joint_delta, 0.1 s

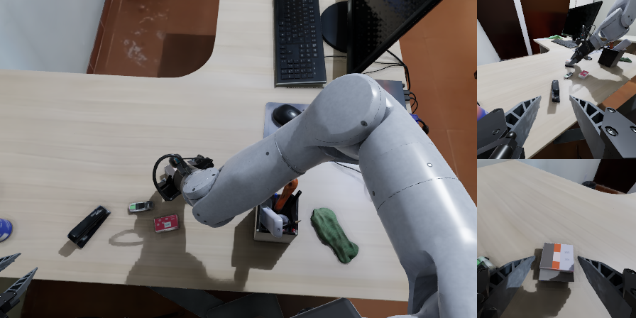R joints -13 -81 -41 -87 121 -14 -45, 453 57 29, 63 23 -74, 34 -94 0, 73. L joints 125 -33 -112 -77 -38 -13 -68, 312 398 126, 54 -69 -48, -79 -61 0, 49. Camera 104 10 836, 38 -13 -92, -32 -95 0

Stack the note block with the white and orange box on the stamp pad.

R541528506420504495464506 L500500500500500500500501
